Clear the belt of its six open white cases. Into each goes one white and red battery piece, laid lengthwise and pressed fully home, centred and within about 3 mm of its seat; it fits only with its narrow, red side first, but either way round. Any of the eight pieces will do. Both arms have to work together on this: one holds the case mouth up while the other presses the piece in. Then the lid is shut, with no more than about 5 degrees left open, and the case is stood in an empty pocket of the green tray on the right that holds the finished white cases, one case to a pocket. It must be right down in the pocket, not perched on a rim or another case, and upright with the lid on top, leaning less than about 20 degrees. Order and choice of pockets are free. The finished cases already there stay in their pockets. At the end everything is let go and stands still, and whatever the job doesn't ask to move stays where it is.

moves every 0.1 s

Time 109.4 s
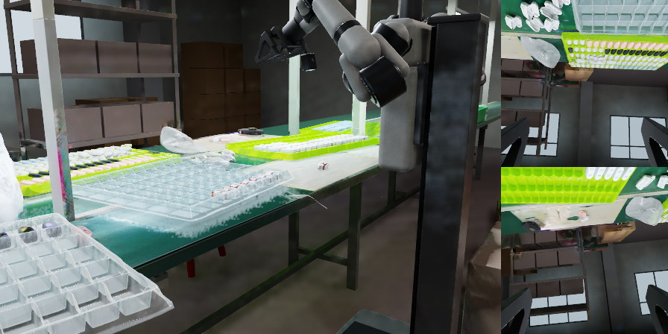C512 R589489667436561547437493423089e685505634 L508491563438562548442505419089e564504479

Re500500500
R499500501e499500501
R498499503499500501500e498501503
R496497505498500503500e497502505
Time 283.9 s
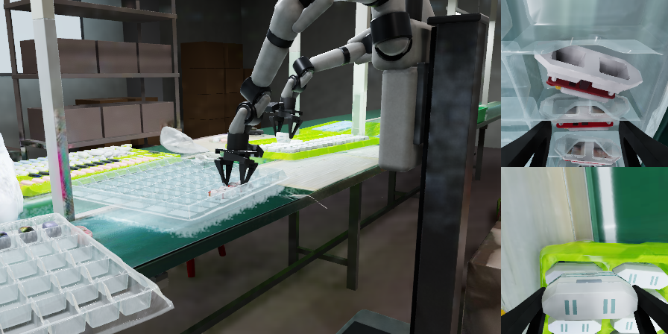C512 R528557653488598487429500570065e611472663 L486574533491599486585500447053e533454507

R525499567 L499501494
R525499567500503500500 L499501495500500500495
R524499567500504500500 L499501495500500500495
R522498565500503500500 L499500495500500500492
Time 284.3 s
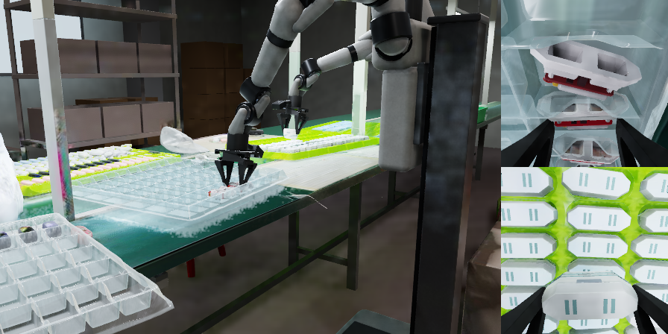C512 R537556682487599489430499572065e621469666 L486574532491599486585500447048e533454506

R524500563499503500500 L499500497500499500492
R525502562499503500500 L500500499500500500492
R525502563499503500500 L500500500500500500492
R523503558 L500500500500500500492
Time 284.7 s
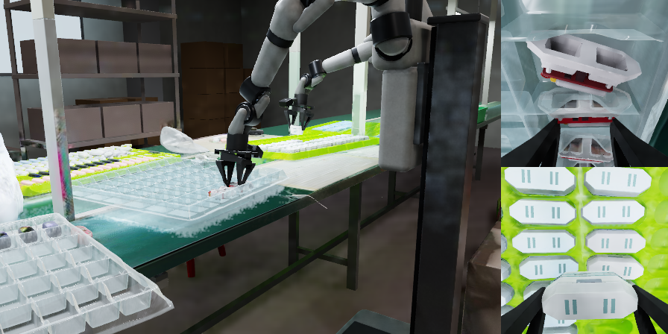C512 R545556705488599489432500573065e623470666 L485574531491599486585500447039e533454506

R520506552499503501500 L500500500500500500492
R510513531 L500500500500500500495
R503518516 L500500500500500500495
R498513503 L500500500500500500506
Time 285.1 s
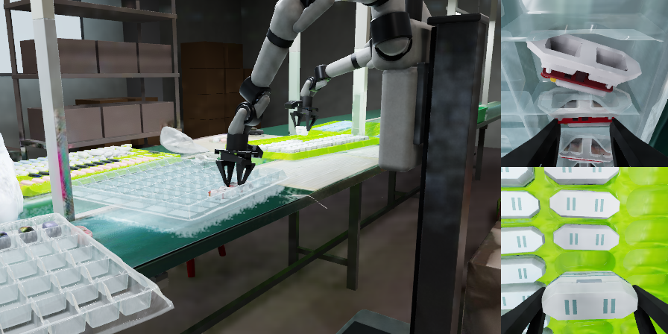C512 R553560723488599490435500576065e619476667 L485574531491599486585500447039e533454506

R494505496
R496499498
R496499498
R496499498
R496498499
R497499499
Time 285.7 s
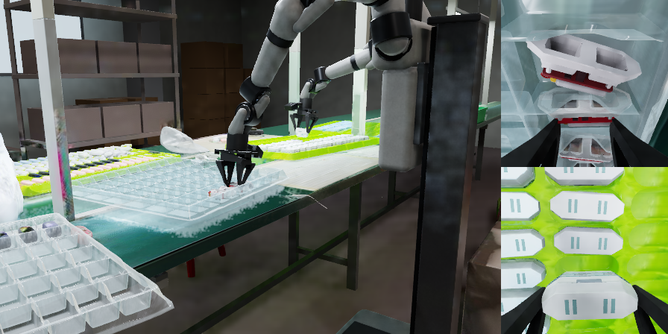C512 R553561722488599489434500575065e618477667 L485574531491599486585500447039e533454506

R497500498
R497499499
hold
hold
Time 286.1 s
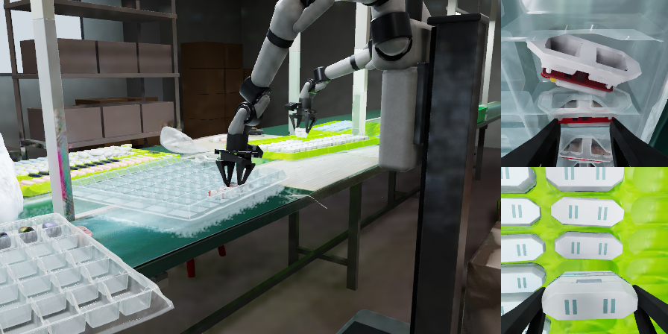C512 R552561722487598488434500575065e617477667 L485574531491599486585500447039e533454506

hold
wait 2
R502503502500500500490 L501497499500500500490
R504507503 L502494498
R504511502 L501481498
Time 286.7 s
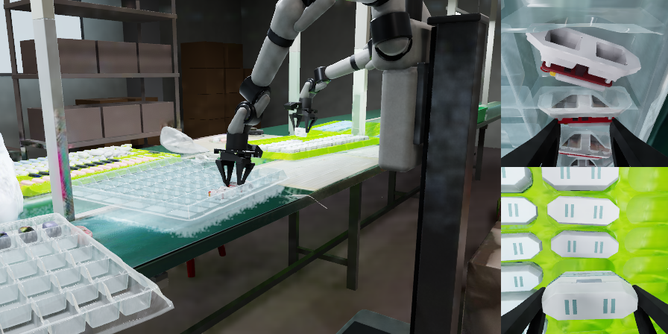C512 R552561723486598489434499575064e617477667 L485573530491599486585500448039e534453505

R504515500 L501470501
R503513499 L506469515500504500490
R502507499 L513474527500508500490
R501503500 L525486544500513500490
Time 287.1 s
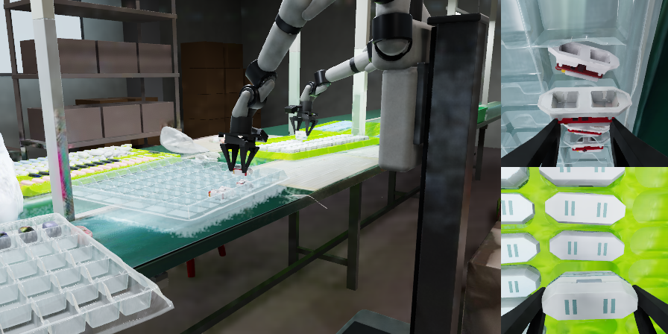C512 R552564722486598488434500575064e616479666 L488563535491599487583500444039e539448502

R501502500 L528494555499516501490
R501502500 L532499563499519500490
R502502500 L532499562499519500490
R501502500 L531498560500519500490e483506525
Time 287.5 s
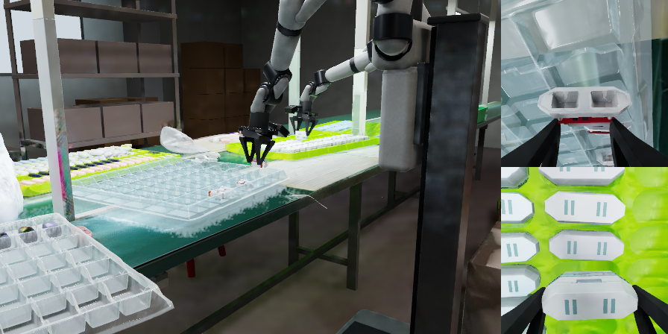C512 R553564723486598488434500575064e616479666 L501562560487599489565501424039e533448511

R501502500 L532498562500519500490e482508529
L532500562500518500490
L535503558498518499490
L529507549499515500490
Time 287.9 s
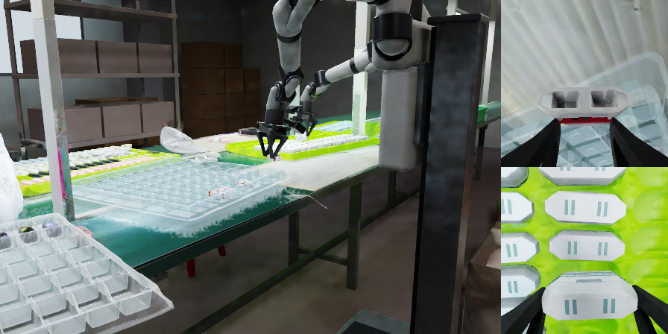C512 R553564723487598488434500575064e616479666 L512562583484599493545501411039e527451523

L522512539500511500490
L513522519499506500490
L505527509
L500524503
